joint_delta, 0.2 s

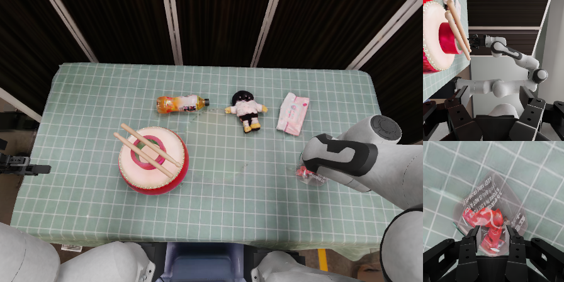R joints -3 2 -18 -158 1 160 -2, 366 -397 68, 0 -1 -100, -91 -41 0, 36. L joints 30 22 36 -121 -38 49 32, 252 432 294, 4 -100 0, 0 0 100, 70. Camera 131 -9 874, 35 1 -94, 6 -100 1

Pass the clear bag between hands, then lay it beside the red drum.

R501515504502525511481540 L500500500500500500500499
